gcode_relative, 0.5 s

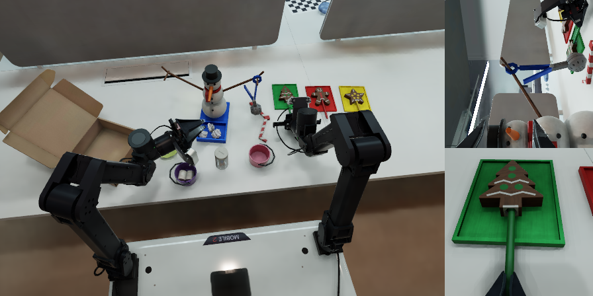R 468 -308 17, 86 -5 -51, -6 -100 -2, 6. L 354 37 176, 40 -91 5, 4 -3 -100, 34. Camera -101 5 824, 49 -3 -87, -11 -99 -2

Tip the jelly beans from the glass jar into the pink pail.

T1 G91 G1 X-0.1 Y-0.3 Z0.1 A-0.2 B-0.4 C0.2 S22.2
